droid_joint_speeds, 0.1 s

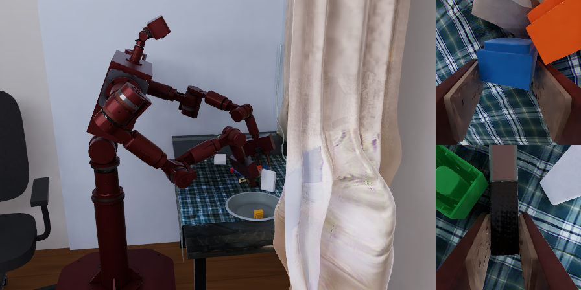R joints 158 -103 -102 -62 2 83 -6, 519 -90 20, 39 17 -90, 40 -92 0, 17. L joints -6 107 5 -22 -78 56 74, 621 85 31, 31 -16 -94, -84 42 -35, 34. Camera 119 -1829 850, 13 93 -34, 99 -14 0

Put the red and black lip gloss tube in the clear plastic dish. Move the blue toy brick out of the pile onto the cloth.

[0.07, -0.02, 0.01, -0.21, -0.01, 0.29, 0.01, 1.00, -0.16, -0.14, -0.04, -0.33, 0.04, 0.15, -0.18, 1.00]
